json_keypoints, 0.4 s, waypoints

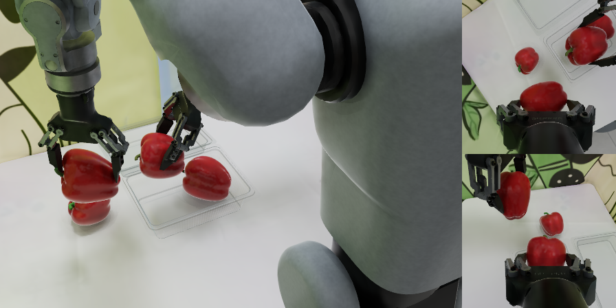R 382 199 154, 9 55 -83, 98 -17 0, 74. L 334 329 186, 1 3 -100, -53 -85 -3, 89. Camera -358 402 761, 71 -33 -63, -42 -91 0
{"right": {"points": [370.6, 133.0, 253.3, 335.8, 206.9, 153.7, 428.1, 190.7, 153.5]}, "left": {"points": [332.8, 325.5, 306.4, 305.5, 282.8, 184.7, 363.3, 375.4, 188.2]}}

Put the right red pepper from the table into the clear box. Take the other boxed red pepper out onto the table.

{"right": {"points": [369.0, 132.9, 201.5, 353.8, 203.4, 102.0, 406.2, 194.1, 101.6]}, "left": {"points": [327.6, 331.9, 241.4, 315.1, 299.7, 121.4, 352.0, 358.1, 121.7]}}
